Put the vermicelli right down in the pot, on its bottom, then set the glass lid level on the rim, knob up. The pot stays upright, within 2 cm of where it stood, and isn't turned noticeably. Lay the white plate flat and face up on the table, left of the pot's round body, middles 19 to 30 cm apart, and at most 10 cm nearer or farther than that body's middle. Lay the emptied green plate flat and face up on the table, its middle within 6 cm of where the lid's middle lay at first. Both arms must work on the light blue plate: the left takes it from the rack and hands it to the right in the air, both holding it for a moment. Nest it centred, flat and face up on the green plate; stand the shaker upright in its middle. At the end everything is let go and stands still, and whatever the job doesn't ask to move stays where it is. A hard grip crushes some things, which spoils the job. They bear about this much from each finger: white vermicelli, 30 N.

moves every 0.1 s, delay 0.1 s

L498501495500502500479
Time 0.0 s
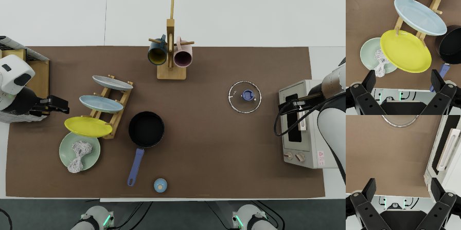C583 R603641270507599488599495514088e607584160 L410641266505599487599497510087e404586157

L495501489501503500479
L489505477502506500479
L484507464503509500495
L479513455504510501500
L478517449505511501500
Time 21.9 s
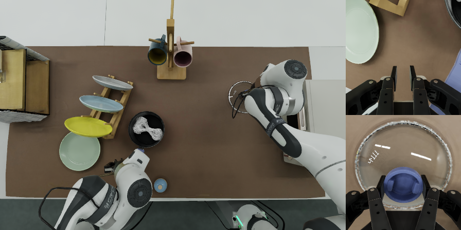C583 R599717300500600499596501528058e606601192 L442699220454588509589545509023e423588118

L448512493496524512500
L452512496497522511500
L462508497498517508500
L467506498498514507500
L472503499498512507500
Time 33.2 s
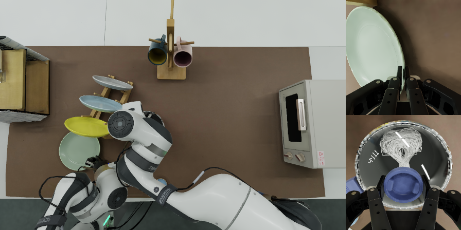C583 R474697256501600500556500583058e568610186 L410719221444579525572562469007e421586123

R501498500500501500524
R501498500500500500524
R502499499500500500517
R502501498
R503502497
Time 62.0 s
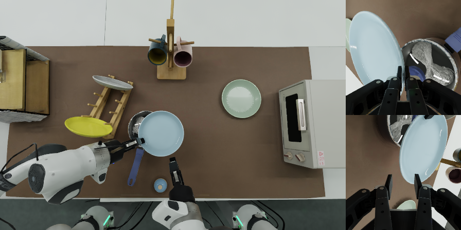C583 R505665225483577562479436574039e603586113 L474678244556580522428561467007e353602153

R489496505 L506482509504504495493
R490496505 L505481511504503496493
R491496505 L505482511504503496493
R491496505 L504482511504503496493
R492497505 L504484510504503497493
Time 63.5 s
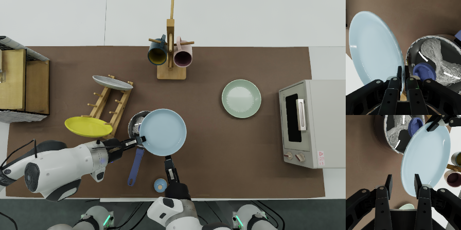C583 R502664227482577561479436574039e602585117 L476673246561576524429565473007e350606155

R503499499
R503499499
R503499499
R503499499
R502498499
R502498499
R502498499
R502499499
R502499499
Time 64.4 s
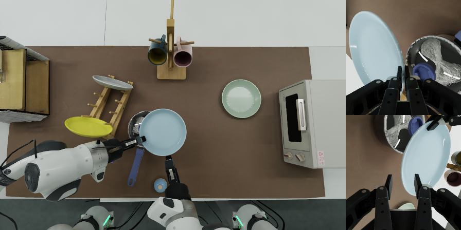C583 R502664227482577561479436574039e602585116 L476673246560576524429565473007e350606155

R501500499
R501501498
R501502498
R500502498
hold
hold
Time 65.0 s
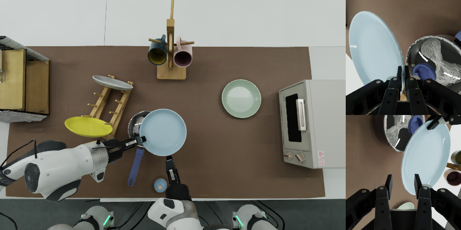C583 R502664226483577562479436574039e602585116 L476673246560576524429565473007e350606155

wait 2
R499503503
R499506505
R497512510501500499500
R495517514
R493516515
R490518515
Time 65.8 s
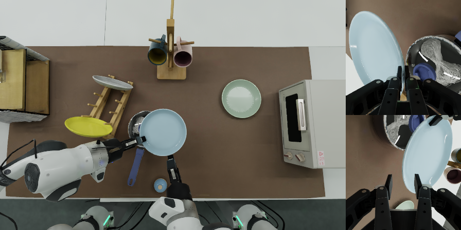C583 R504665228485576563479435573039e601585116 L476673246560576524429565473007e350606155

R487518515499498501500
R486518514498498502500
R485517513498498502500
R485514511498497502500
R485513511498497502500
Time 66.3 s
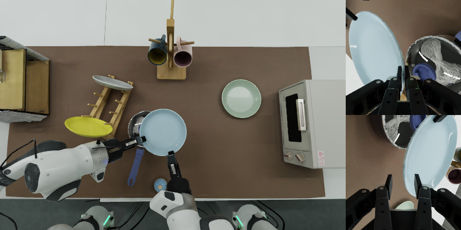C583 R504669231486575564478434572039e598585118 L476673246560576524429565473007e350606155

R485512511498498502500
R485512511498498502500
R485510510498498502500
R485507509498498502500
R485505508498498503500
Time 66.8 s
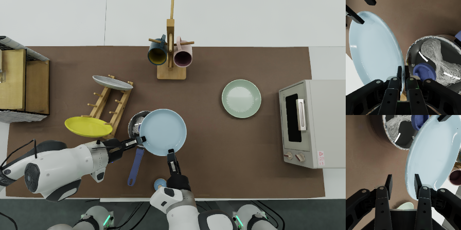C583 R504672232486575564478434572039e597585120 L476673246560576524429565473007e350606155

R484504507498498503500
R484504507498498503500
R485504507498498503500
R487504506498498502500
R490504505
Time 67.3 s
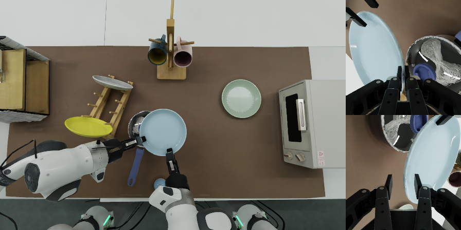C583 R502673233484575564478434572039e596584122 L476673246560576524429565473007e350606155

R494503503498499501462
R497501500499500500462
R500500499500500500464
R502498498501500499480
R503499498501500499491
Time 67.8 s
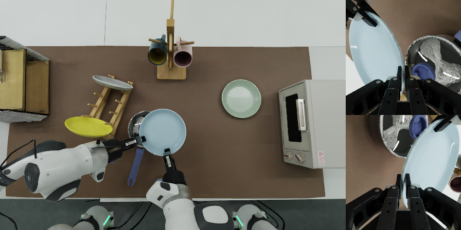C583 R500674234483576562478435573010e595584126 L476673246560576524429565472007e350606155

R503499498501500499491
R503499498501500499491
R503499498
R503499498
R503499498
R503499498
R503499498
R503499498
R503499498
R503500498
R502500499
R502501499
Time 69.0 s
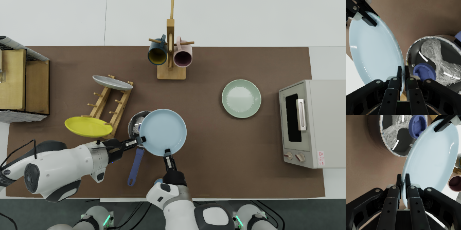C583 R500673234483576563478435572009e595584125 L476673246560576524429565473007e350606155

R501501499
R501501499 L499501501
R501501499 L499501501
R501501499 L499501501
R501501499 L499501501
R501501499 L499501502
L499501502
L499501502
L499501502
L499501502
L499501502
L499500502
L499500502500500499524
L499500502500500500524
L499500502500500500524
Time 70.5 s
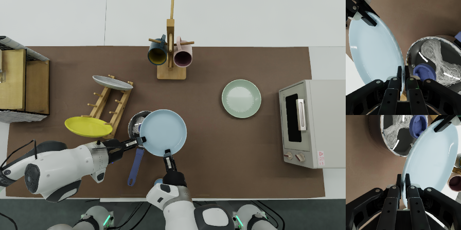C583 R500673234483576563478435573009e595584125 L476673246560576524429565473012e350606155

R499499501500500501493 L500499501499499499514
R498496503500500502493 L502499498
R497494504500500502493 L503500496
R497494503 L503500496
R495495502 L503500496
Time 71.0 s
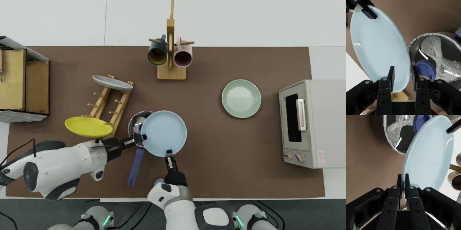C583 R502675233485576563477436573007e595584125 L475673247561576524429565474031e350606155

R495496501 L503500496
R495497501 L503500496
R497499501 L503500496
L503500496
L502500497
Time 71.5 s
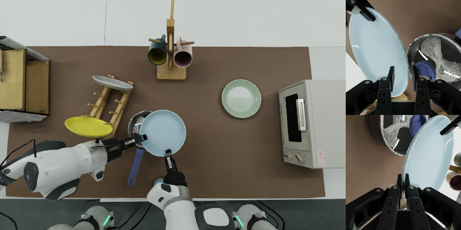C583 R501673234483576563478435573007e595584125 L475673247561576524429565472031e350606155

L501499498
L501499499
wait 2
L496496498
L493492497
L484482494
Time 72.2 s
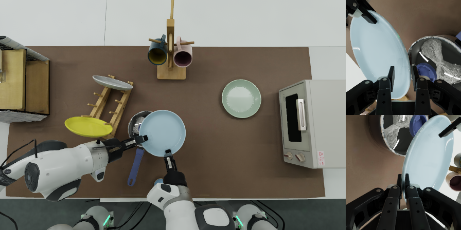C583 R501673234483576563478435573007e595584125 L476673246561576524430565472031e349606155

L475473492
L467470499498495502500
L464471506495491503500
L469483518492485505500
L477494527490481507500
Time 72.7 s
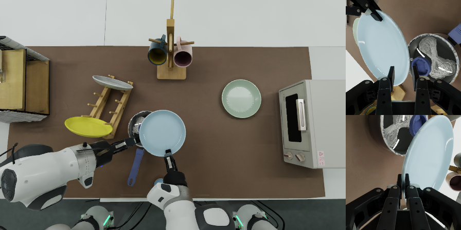C583 R501673234483576563478435573007e595584125 L469665245559577524430563467031e346608149

R503503502500502500493 L484503534489479509500
R508505505500503500493 L487509540489478512500
R518509511499507500493 L488512544489477514500
R528513516499511501493 L489513547489477514500e558461518
R534517519499514501493 L489512548489477514500e560464521
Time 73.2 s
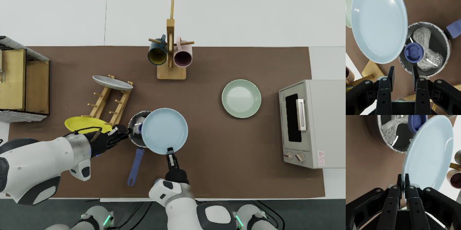C583 R503674236485576563480435574007e594584125 L463664253549584524439552441031e352602149

R538519520499516501493 L489512549489477514500
R538519520499516500493 L487511549489476514500
R538518521500516500493 L486510549489476514500
R538518521500516499493 L485509549490476514500
R538518521500516499493 L484508549490476514500
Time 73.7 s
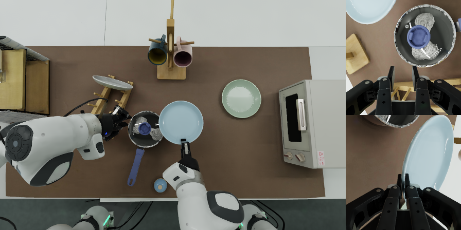C583 R517679245495578563495437578007e592584127 L460668265533592520455534418031e370593156

R538518522500516499493 L483506549490477515500e585484520
R538518522500516499493 L483505546492479515500e580489520
R527514515500511499493 L486498539496483513500
R527514515500511499493 L486492536496483512500
R517509509500508499493 L486490526497487510500
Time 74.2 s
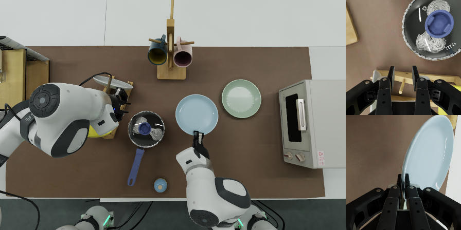C583 R530685253505579561509439578007e591584131 L458674278519598511474516405031e391590165

R522510513500510498493 L483494529495485510500
R527512517500512498493 L479498533493482510500
R533514522500514498493 L480502538490480510500
R535515525500515499493 L482507542488479508500
R535515527500516499493 L484511545488478507500
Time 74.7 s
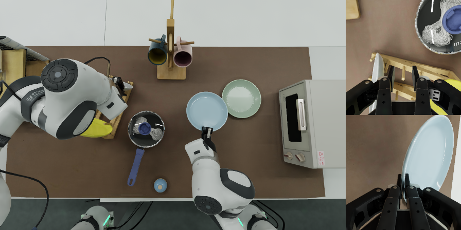C583 R541690258513580559519440577007e591584136 L454671286505600505495506400031e396594176

R534515527500516500493 L484513546488478507500
R533515527500516500493 L484512546488478507500
R533515528500515500493 L486508540491481507500
R533515528500515500493 L487505535493485506500
R533515528500515500493 L488501525497490505500
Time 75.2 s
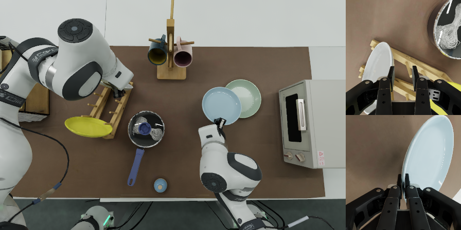C583 R555695267524581554534441573007e594583147 L452676297498599489520490403031e400610196

R533515529500516500493 L488498518499494504500
R533515529500516499493 L487495513501496504500
R534515530500516499493 L485494510502497504500
R535516531501515500493 L485495508502498505500
R534516530501515500493 L486496507502499505500
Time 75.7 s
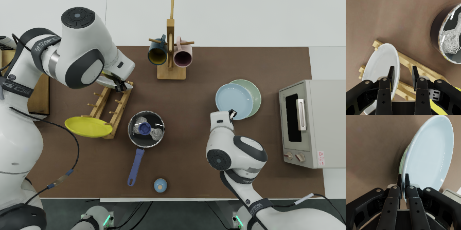C583 R569701275533582546548443567007e600585161 L452677301499599486525487404031e404617202

R525513524501511499493 L489498506501499504500
R519513520502508498493 L494499504
R514514517502507498493 L497500503
R511515513503506498493 L500501502
R508516512503505497493
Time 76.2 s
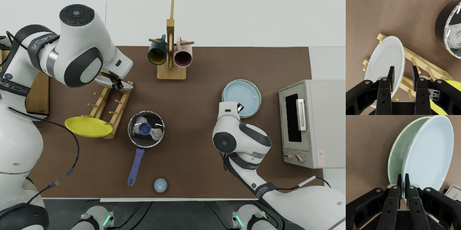C583 R577707281536584541556445562007e606588171 L449676303495599487527489404031e405618202

R505512510503503497493
R503511509503502497493
R502509509503502497493
R502508508504502496493
R501506508504502496493
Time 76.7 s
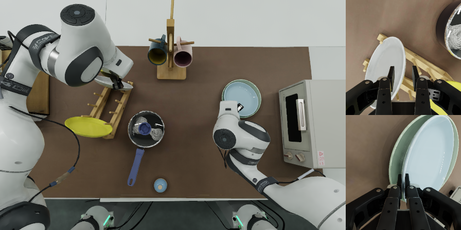C583 R578712281537584539558446561007e609590176 L449676303495599487527489404031e405618203

R502508508503501496493
R502510508503501497493
R502512508503501497493
R502511508503501498493
R503510508502501498493
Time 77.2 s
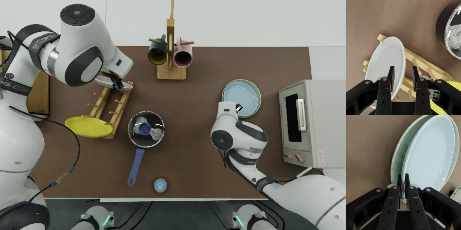C583 R578713281538583540557445560007e609591177 L449676303495599487527489404031e405618203

R503509508502501498493
R503509508
R503509508
R503509508
R503508508
R503508508
R503508508502501498514
R503508507501501498508
R503506506501501498508
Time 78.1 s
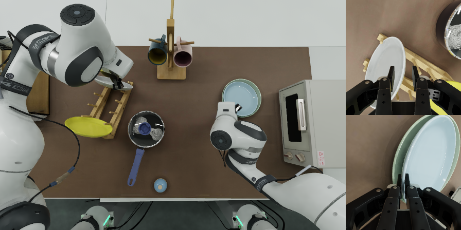C583 R578714282538583541557444560013e609591178 L449676303495599487527489404031e405618203

R503504506
R502501505
R502501503
R503501501
R503500501
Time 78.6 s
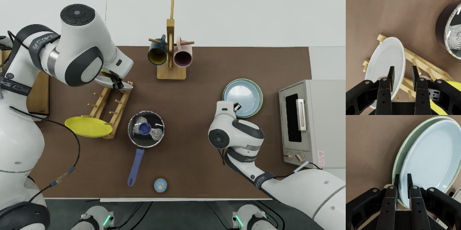C583 R578716283540582541557443559015e609592180 L449676303495599487527489404031e405618203

R503500500
R503500500
R503500500
R503501500
R501501498
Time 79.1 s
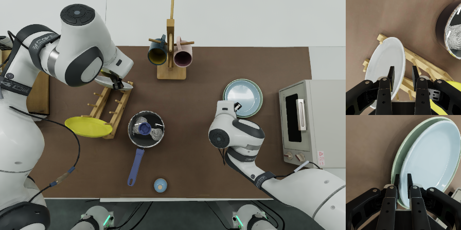C583 R579715284540582542557442559015e609593180 L449676303495599487527489404031e405618203

R499501497
R498501497
R498500497
R498500497
R499500497
R498500497
R499500497
R499500497
R499500497
R499500497
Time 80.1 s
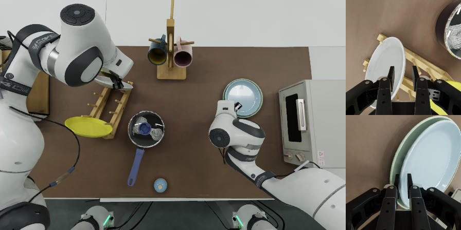C583 R579716284540582541557442559015e609593180 L449676303495599487527489404031e405618203

R499500497
R499500498
R499499498
hold
hold
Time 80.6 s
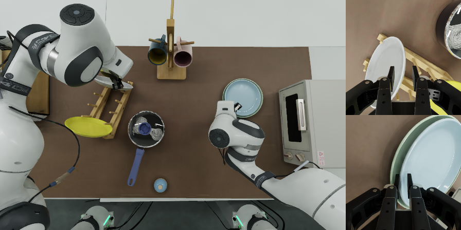C583 R579716283540582541557442559015e609593180 L449676303495599487527489404031e405618203

hold
hold
hold
hold
hold
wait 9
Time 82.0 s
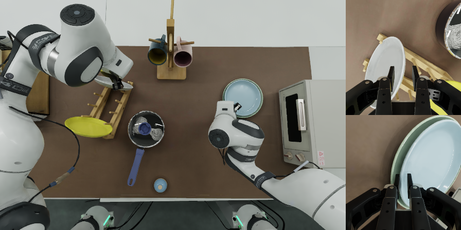C583 R579716283540582541557442559015e609593180 L449676303495599487527489404031e405618203

hold
hold
hold
hold
R497498496 L499505499
R494494493 L499509499498500500500
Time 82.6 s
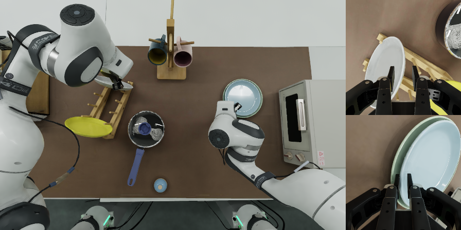C583 R579715283540582542557442559015e609592180 L449676303495599487527489404031e405618203

R488487487 L499517498497500501500
R484480482 L499523498495500501500
R481477478500498499540 L499529498494500502500
R482475478500497498540 L499534500494499502500
R481479475498494498540 L500531502495499502500
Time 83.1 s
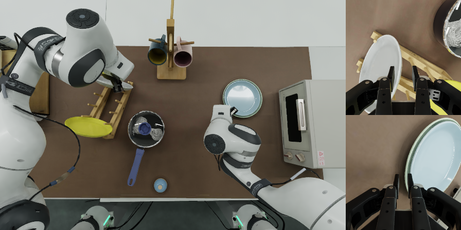C583 R572712277538583540559445559023e606590175 L447681300494598482527484405031e404619203

R478483473497492499540 L501527503496499502500
R475488472495490500540 L502518504497500502500
R473492472495489501533 L503510505
R472493473495488501521 L503505506
R471493473495487502508 L503503507
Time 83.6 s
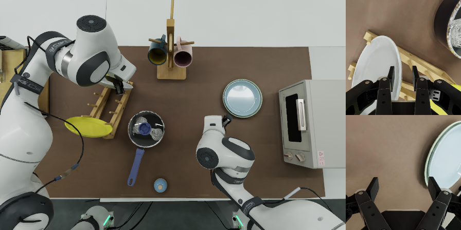C583 R562710264535586537555449567084e601586165 L447688299492597477527480406031e405622206

R469493473495487502500 L503503508
R468492473496487502500 L503503507
R467491473496487501500 L503503508
R467491473496487502500 L502501508
R466491474496487502500 L500499506501499499468
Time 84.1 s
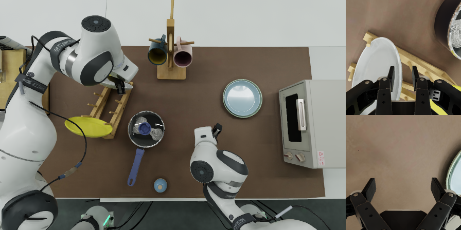C583 R551711251528591532547458578088e596584156 L448690299491597477527480406031e406624206

R466491474497487502500 L498497504501499499468
R466491474497487502500 L497496502501499499469
R465492473496486503500 L498497500500500499485
R464492474496486503500 L499498500500500500491
R464491474496486503500 L500499499500500500491
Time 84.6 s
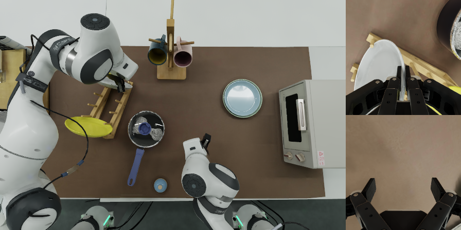C583 R539711237521594527538467586088e593584149 L448689301492597477527480406009e407625207

R463492474496486503500 L500499499500500500491
R463492473496486503500
R463492472496487503500
R464492472496487503500
R464492472496487503500 L499494498
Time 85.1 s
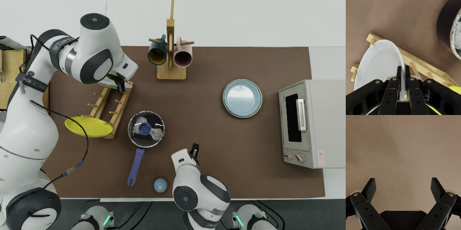C583 R527711225514597521528475593088e591584145 L448689301492597477527480406009e407625207

R464492471495487503500 L499489497501500499491
R463492471495486503500 L498476493502500499491
R462491471495486503500 L497464490503500499491
R460491471494487503500 L496455486503500499491
R459491471494487503500 L496451482503500499491
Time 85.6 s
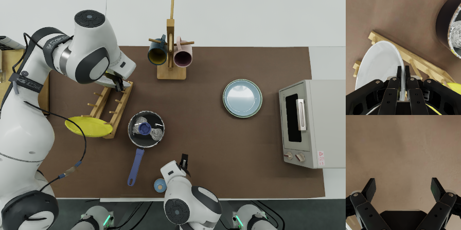C583 R516712212509598516516483597088e591584143 L447684301493598479528482406008e406623206

R457491470493487503500 L496452479503500499491
R456493469491486503500 L496455478
R455495468490487503500 L497466479501500499491
R456496469489487504500 L498477482e494478483
R462497476490490504500 L499489485
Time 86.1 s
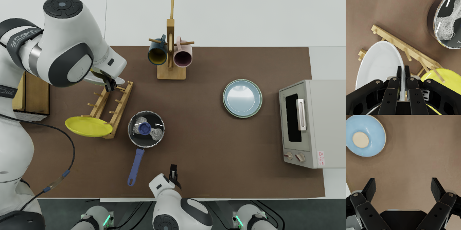C583 R505711200505599513504487599088e590584142 L446666298494599485528487405008e404615200

R466497480490491504500 L499497488
R469497483491492503500 L499501491
R470496485492492503500 L499502492
R472495486493492502500 L499501492
R474495489494493502500 L499501492
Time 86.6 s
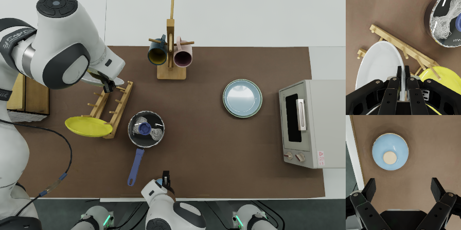C583 R498712192502600507498493600088e589584147 L446664296495599485527487405008e404613199

R477495492494494502500 L499500494
R479495494495494502500 L498499496
R479495495495494502500 L499499498
R479495494495494502500
R479495494495494502500
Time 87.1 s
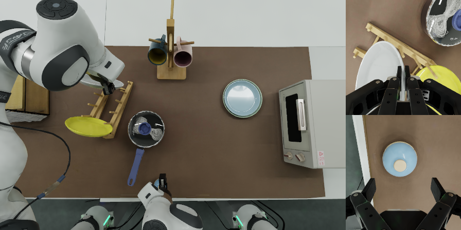C583 R495712189501600504495496600088e589585149 L445664294494598483527485405008e404611197

R481495496496494501500 L501501502
R483495498496495501500 L501501502
R484495500497495501500 L501500502
R485495502497495501500 L502500501
R486495502497495501500 L502500501
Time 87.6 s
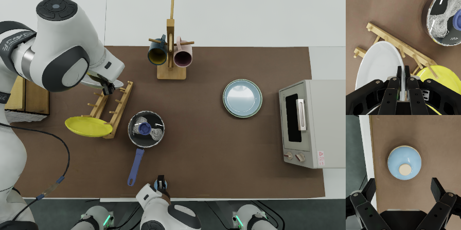C583 R494712187501600502494498600088e589585151 L445664294494598484527486405008e403611197

R486495502497495501500 L502500501
R488496502498496501500
R492499503
R496501502
R499502502
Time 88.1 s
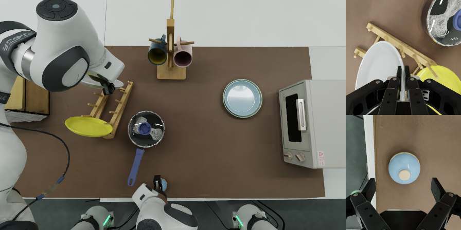C583 R490710187500600500490500599088e588585154 L445664294494598484527486405008e403611197

hold
hold
hold
R501498500
R501498501
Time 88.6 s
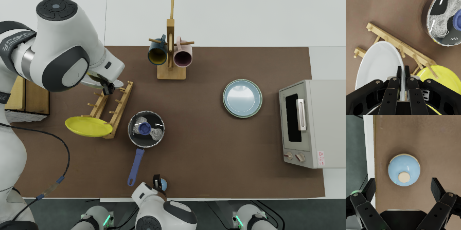C583 R490711187500600499489501599088e588586156 L445664294494598484527486405008e403611197

R502498502
R502498502
R502498502
R502498502
R502498502
R502498502
R502499502
R502499501
